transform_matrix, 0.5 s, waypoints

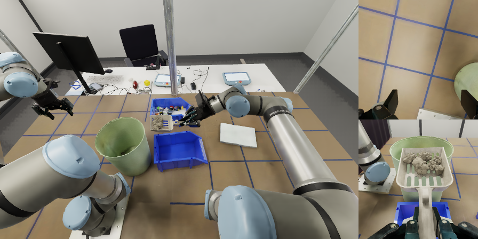R 365 -73 353, -10 84 -53, 99 11 -1, 21. L 399 543 379, 0 0 -100, 25 -97 0, 88. Camera -100 -70 917, 65 2 -76, -1 -100 -3
right matrix: -0.050 0.994 -0.101 0.365 0.530 0.112 0.841 -0.073 0.847 -0.012 -0.532 0.353; gripper: 0.021
left matrix: 0.968 0.251 0.001 0.399 0.251 -0.968 0.002 0.543 0.001 -0.002 -1.000 0.379; gripper: 0.088

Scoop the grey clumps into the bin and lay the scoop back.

right matrix: -0.048 0.991 -0.126 0.363 0.557 0.131 0.820 -0.065 0.829 -0.031 -0.558 0.357; gripper: 0.000
